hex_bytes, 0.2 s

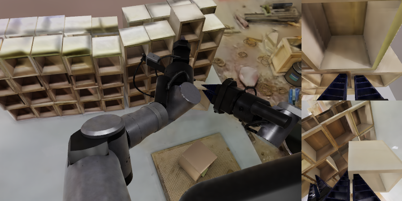R 218 625 519, -50 38 78, -21 81 -54, 7. L 126 496 625, 8 0 100, 0 -100 0, 14. Camera 806, 3 81 59, 100 -4 0

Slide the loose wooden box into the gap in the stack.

7AE7F683D8C5722699FFF800800800800800800FFF
